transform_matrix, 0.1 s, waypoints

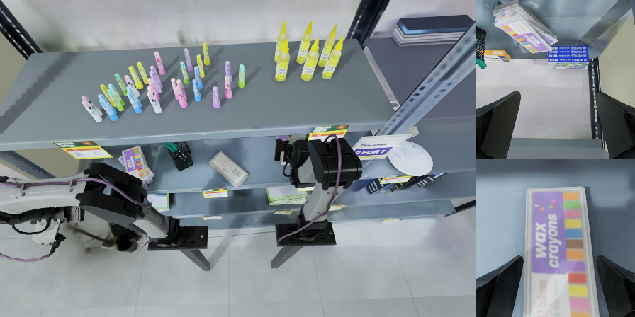R 366 -218 29, 93 1 -38, 1 -100 0, 86. L 102 515 228, 46 1 -89, -2 100 0, 87. Camera -199 15 880, 52 -1 -85, -3 -100 -1
right matrix: 0.379 0.008 0.925 0.366 0.005 -1.000 0.007 -0.218 0.925 0.002 -0.379 0.029; gripper: 0.086
left matrix: -0.888 -0.018 0.460 0.102 -0.017 1.000 0.007 0.515 -0.460 -0.001 -0.888 0.228; gripper: 0.087

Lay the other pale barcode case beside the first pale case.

right matrix: 0.387 0.018 0.922 0.354 0.007 -1.000 0.017 -0.222 0.922 0.000 -0.388 0.057; gripper: 0.087
left matrix: -0.887 -0.018 0.461 0.102 -0.017 1.000 0.007 0.514 -0.461 -0.001 -0.887 0.228
